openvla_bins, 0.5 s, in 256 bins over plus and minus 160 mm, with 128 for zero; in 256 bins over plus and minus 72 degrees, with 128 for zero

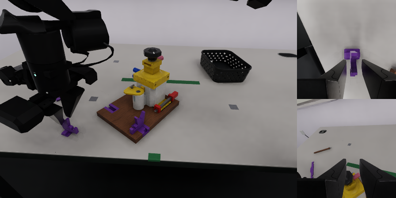R 83 -199 286, -46 -19 87, 88 2 47, 21. L -188 40 357, -14 76 63, 38 -55 75, 24. Camera 301, 2 -80 -60

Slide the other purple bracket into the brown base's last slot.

128 128 128 128 128 128 64 126 137 134 128 128 128 78
